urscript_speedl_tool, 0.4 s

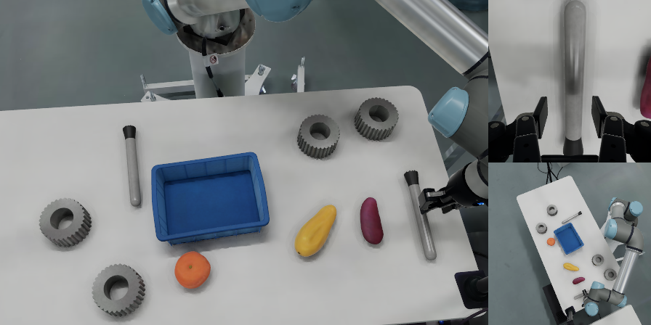R 428 900 346, -11 99 5, -99 -11 -6, 49. Camera 966, 1 89 45, 100 -1 0

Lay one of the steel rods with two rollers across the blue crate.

speedl(in_tool([-0.007, 0.013, 0.049, 0.19, 0.08, 0.00]), a=5)
rq_move(116)
